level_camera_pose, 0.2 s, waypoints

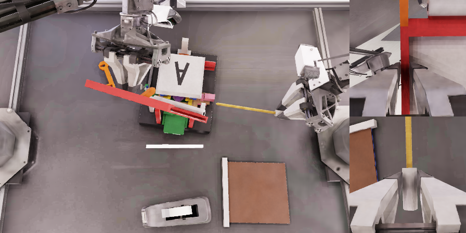R 266 685 223, -60 77 -21, 12 34 93, 14. L -82 563 227, -7 65 -76, 86 -35 -38, 8. Camera 798, 1 96 30, 100 -1 0
R567671306440577479512534593014 L479641307493565424586465462008

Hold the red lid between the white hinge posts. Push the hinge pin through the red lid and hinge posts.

R567674305442578477514538591000 L482645311492561421593476472000
